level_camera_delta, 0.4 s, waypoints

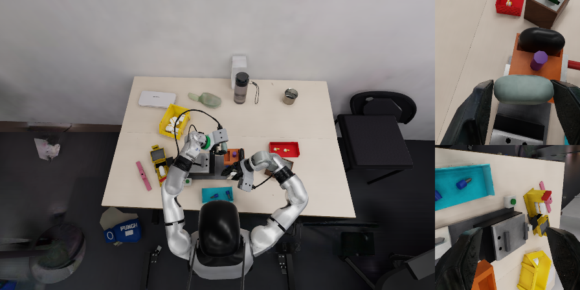R 29 844 244, -68 71 -18, -73 -68 9, 56. L 17 844 376, 69 71 15, 19 3 -98, 50. Camera 1058, -1 91 41, 100 2 0

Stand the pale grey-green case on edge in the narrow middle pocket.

R500500500500500500501 L453485536509451526487
